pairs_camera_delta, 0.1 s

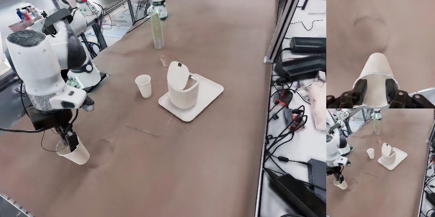R -320 129 589, -7 79 61, 73 45 -51, 32. Camera 651, -12 -66 -75

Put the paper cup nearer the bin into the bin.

position x=+12 y=-17 z=+7 rotation rx=-0.6 ry=-0.3 rz=+0.3 grip=+1
